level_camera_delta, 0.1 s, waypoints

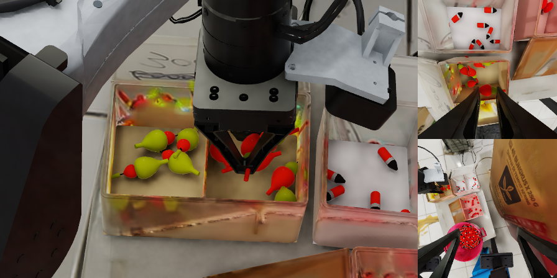R 253 397 213, 15 89 43, 95 -1 -31, 98. L 65 625 450, 9 99 -11, -8 -10 -99, 29. Camera 703, 5 81 58, 100 -6 0

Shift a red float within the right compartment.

R500500500 L498514505525495526496
